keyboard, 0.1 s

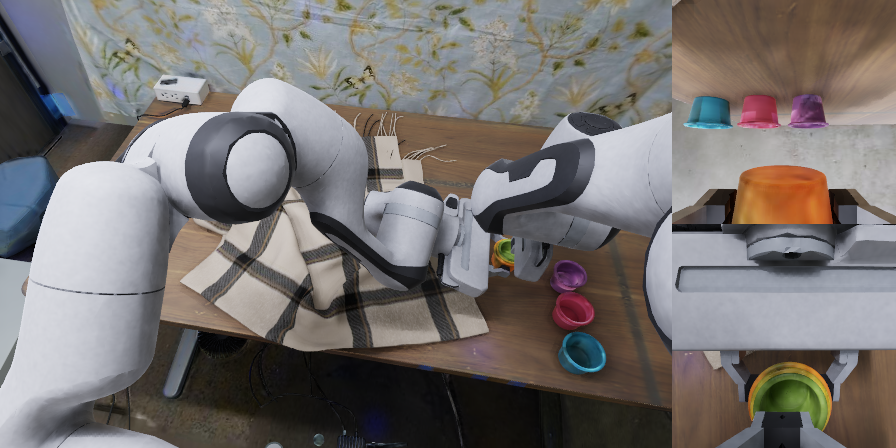R 329 647 442, -2 100 2, 25 -1 97, 0. L 322 698 449, 95 22 -24, 25 0 97, 51. Camera 807, 0 80 60, 100 0 0

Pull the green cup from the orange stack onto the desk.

R> f3 L> x4
